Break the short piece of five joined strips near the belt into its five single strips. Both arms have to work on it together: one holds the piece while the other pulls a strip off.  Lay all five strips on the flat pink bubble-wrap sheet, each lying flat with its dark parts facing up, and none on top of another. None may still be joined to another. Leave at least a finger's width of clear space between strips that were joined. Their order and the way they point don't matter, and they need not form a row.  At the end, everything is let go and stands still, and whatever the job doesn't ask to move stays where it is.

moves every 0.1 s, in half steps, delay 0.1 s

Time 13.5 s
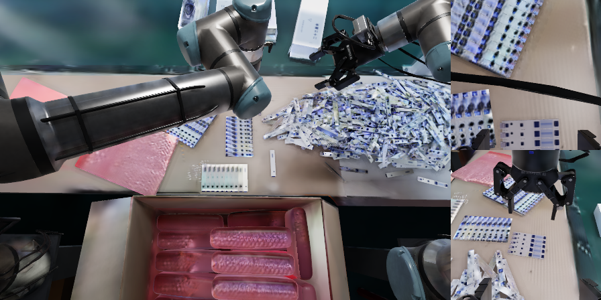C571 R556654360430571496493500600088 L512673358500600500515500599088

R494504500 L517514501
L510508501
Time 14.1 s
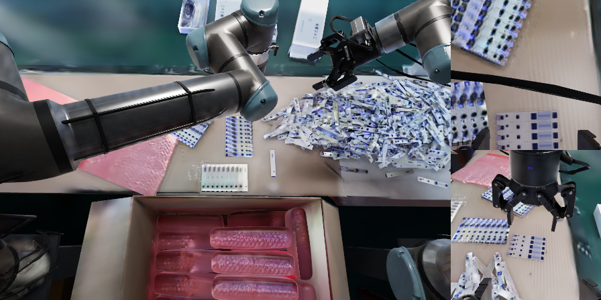C571 R555655360429570496494500600088 L515676358500600500516500599088

hold
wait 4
L500496500
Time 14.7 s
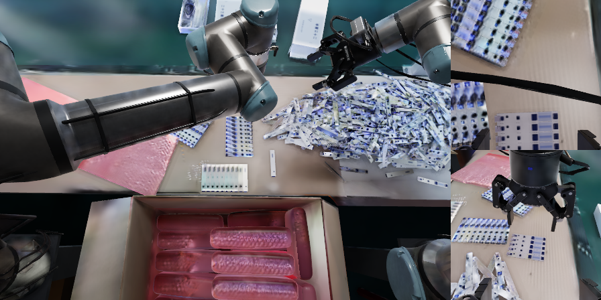C571 R555655360429570496494500600088 L515676358500600500516500599088

hold
hold
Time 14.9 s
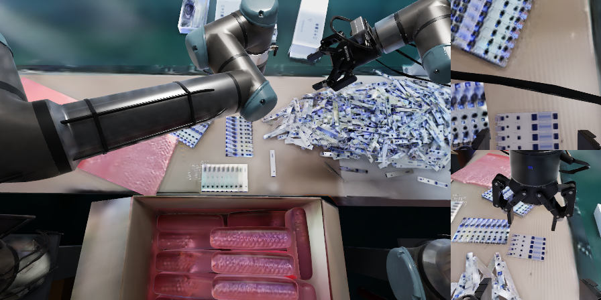C571 R555655360429570496494500600088 L515676358500600500516500599088

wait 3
L493514499500498500500
L487526497500496500500
L481544497500494500500
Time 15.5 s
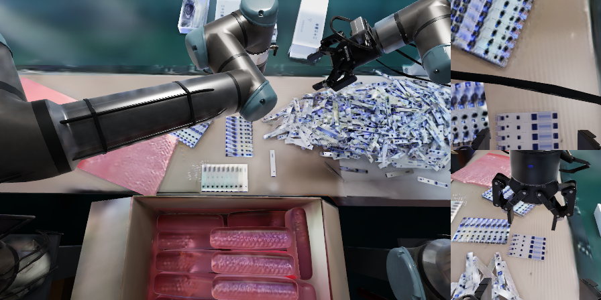C571 R555655360429570496494500600088 L515676358500600500516500599088

L477556496500492500500
L480560499500492500500
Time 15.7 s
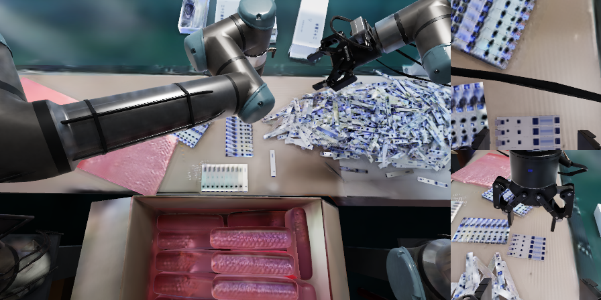C571 R555655360429570496494500600088 L514678358500600500514500599088

L483562499499494502500
L488558498
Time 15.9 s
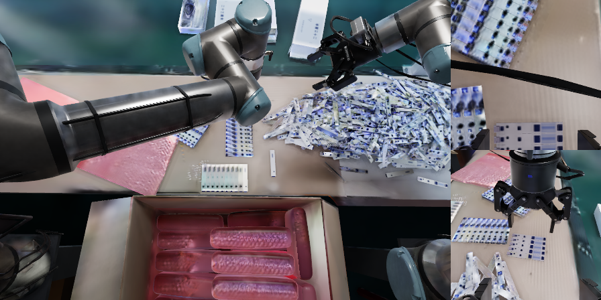C571 R555655360429570496494500600088 L513681358500600500513500599088

L491554498
L496544499
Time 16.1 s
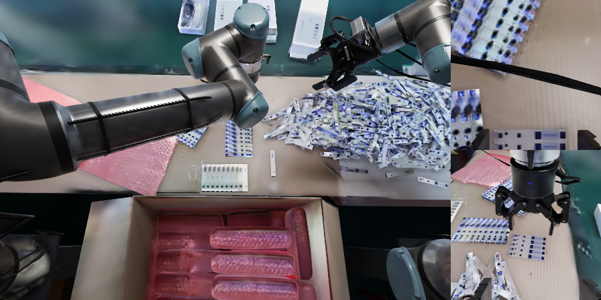C571 R555655360429570496494500600088 L512685358500600500512500599088

L496536499
L498526499
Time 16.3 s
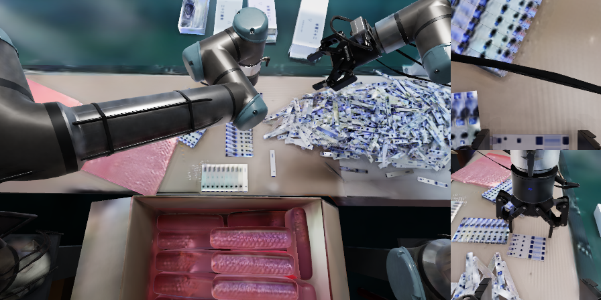C571 R555655360429570496494500600088 L512687358500600500512500599088

L498518499
L498512499
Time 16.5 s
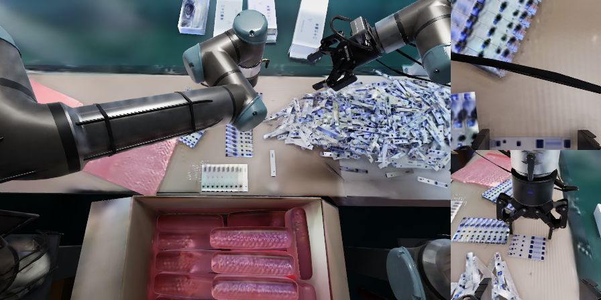C571 R555655360429570496494500600088 L512688358500600500512500599088

L498510499
L498508499
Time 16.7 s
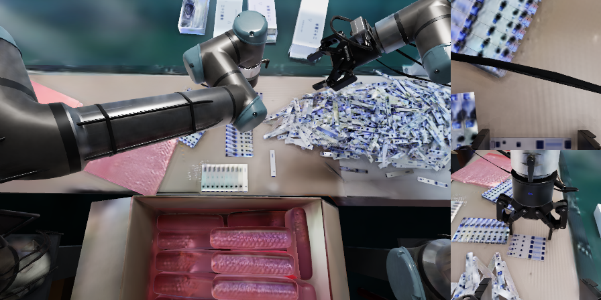C571 R555655360429570496494500600088 L512689358500600500511500599088

L498508499
L498506499
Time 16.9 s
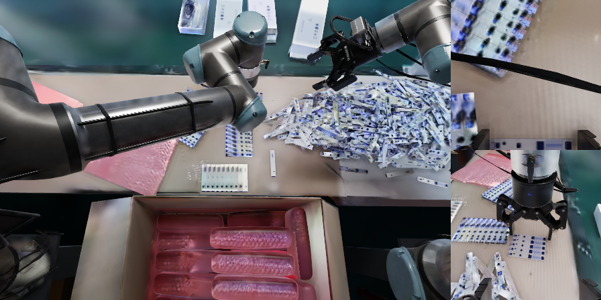C571 R555655360429570496494500600088 L512689358500600500511500599088

hold
hold
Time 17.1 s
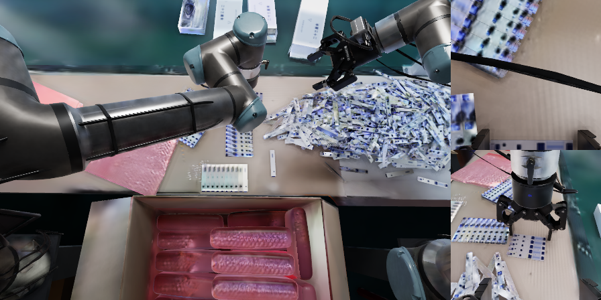C571 R555655360429570496494500600088 L512690358499600500511501599088

hold
hold
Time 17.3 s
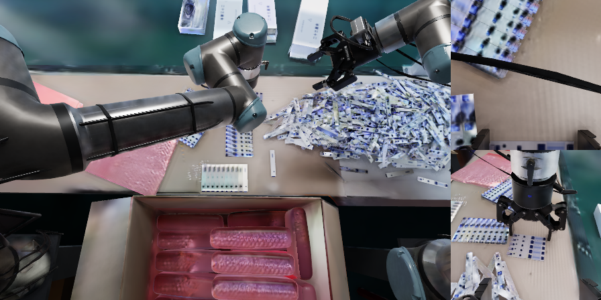C571 R555655360429570496494500600088 L512690358499600499511501599088

hold
L500498500501500498482
L500498500501500498482
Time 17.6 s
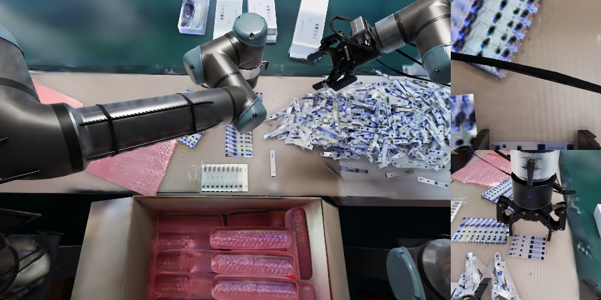C571 R555655360429570496494500600088 L512690358499600499511501599088

L500498500501500498482
hold
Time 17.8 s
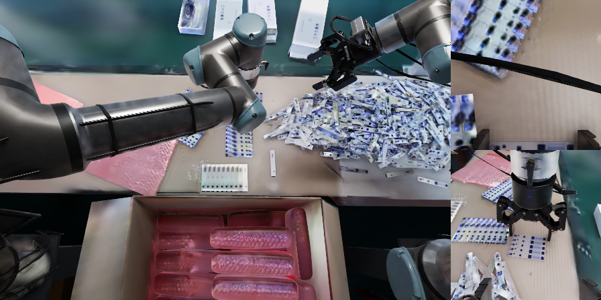C571 R555655360429570496494500600088 L512690358500600500511500599083

L497496500500500500491
L496496499499500502491
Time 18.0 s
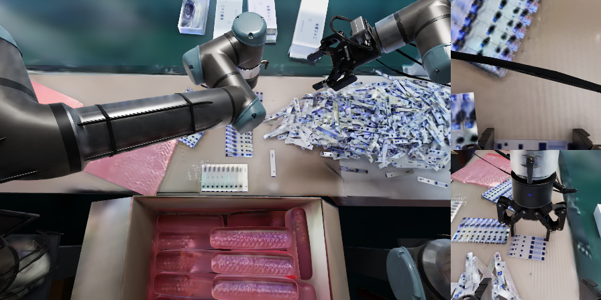C571 R555655360429570496494500600088 L512689358500600500511500599079

L497496497499500502491
L498496499
L498496499
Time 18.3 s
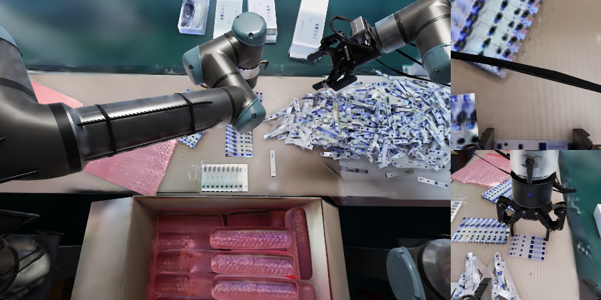C571 R555655360429570496494500600088 L512689357500600500511500599079

L500496500
L500496500
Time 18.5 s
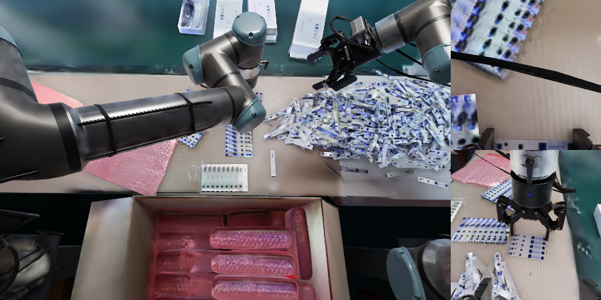C571 R555655360429570496494500600088 L511689357500600499511501599079

L496478502
L493460502
L489444504
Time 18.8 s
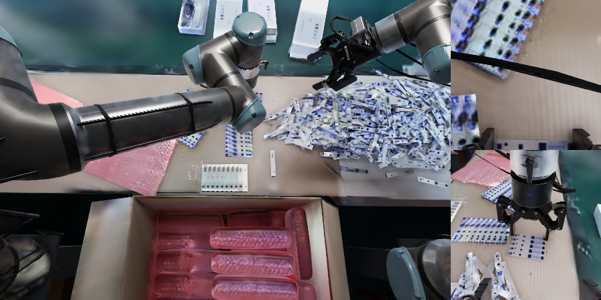C571 R555655360429570496494500600088 L511689357499600499511501599079

L488430505
L489442504
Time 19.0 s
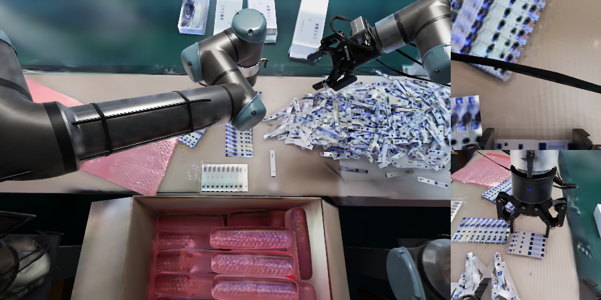C571 R555655360429570496494500600088 L511686357499600499511501599079

L493458502
L496472502
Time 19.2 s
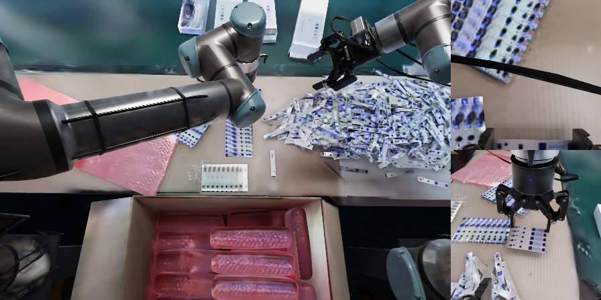C571 R555655360429570496494500600088 L510683357499600499511501599079

L499482502
L500488503
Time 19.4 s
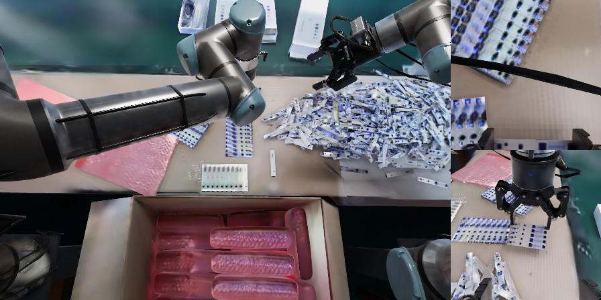C571 R555655360429570496494500600088 L509681357499600499511501599079

L502492501
L502496501
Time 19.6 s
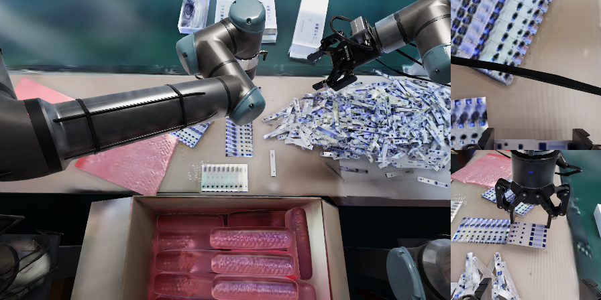C571 R555655360429570496494500600088 L509680358499600499511501599079

hold
hold
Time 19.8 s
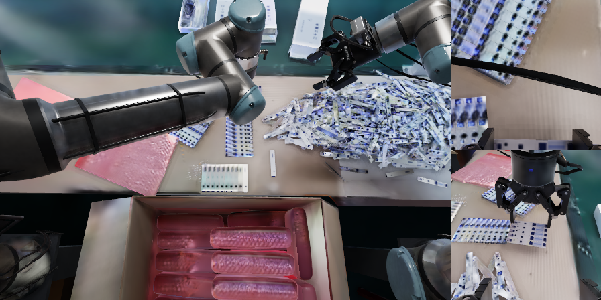C571 R555655360429570496494500600088 L509680358500600499511501599079

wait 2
R487500494 L488496493
R472502487 L473488485
R432506469 L435478466
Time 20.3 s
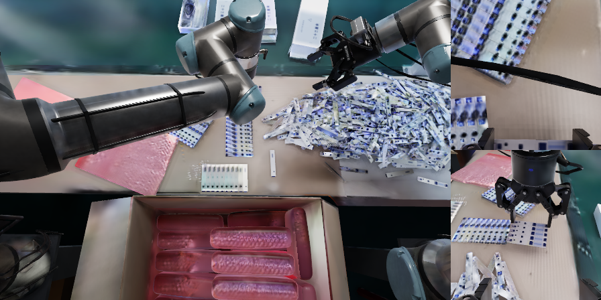C571 R554655360429570496494500600088 L509680358500600499511501599079

R395510451 L400466448500496500490
R355514433 L361466426500492500490
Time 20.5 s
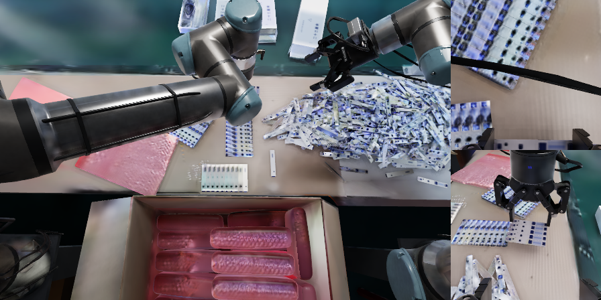C571 R551655359429570496494500600088 L506678356500600499511501599079

R327518420 L332466411500488500490
R306520411 L311476399500484500490
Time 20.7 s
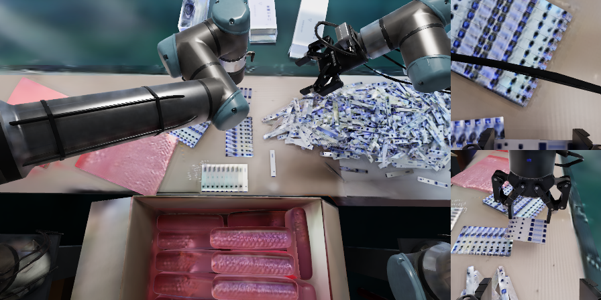C571 R544655355429570496494500600088 L499676352500600500510501599079

R297522406 L299486391500482500490
R293522402 L293494389500482500490
